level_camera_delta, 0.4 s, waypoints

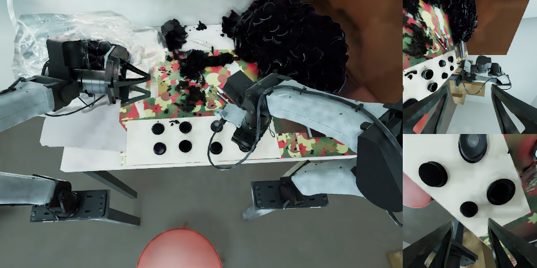R 135 665 268, 2 100 -1, 54 0 84, 60. L -145 519 356, 98 20 5, 20 -98 -2, 75. Camera 719, 0 92 39, 100 0 0

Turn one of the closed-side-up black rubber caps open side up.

R497532495501502502499 L500500500500500500499
